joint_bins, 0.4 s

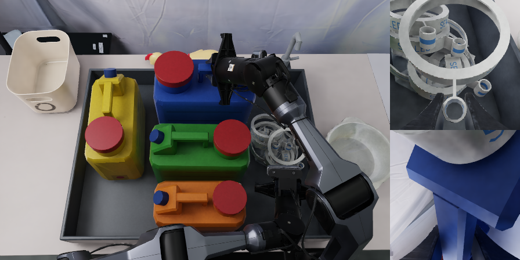R joints 26 111 -109 9 51 105, 467 -39 291, 58 39 -71, -78 2 -62, 25. L joints -81 142 -117 59 56 -107, 241 -248 108, 76 -28 -59, -17 -96 23, 18. Camera 2 23 920, 42 -2 -91, -2 -100 1

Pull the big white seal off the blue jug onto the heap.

128 128 128 128 128 128 0 128 128 128 128 128 128 0
